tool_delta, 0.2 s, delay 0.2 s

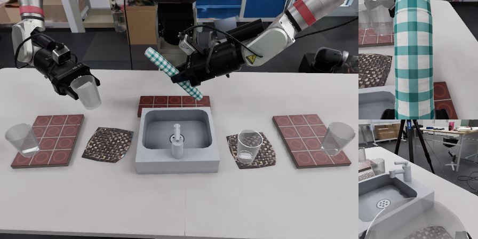R -279 428 573, 78 16 -60, -61 5 -79, 66. L -7 415 627, -89 43 13, 12 -6 99, 32. Camera 600, 0 69 72, 100 0 0

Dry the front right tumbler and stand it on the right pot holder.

R500499500500500500459 L535484502502514501468
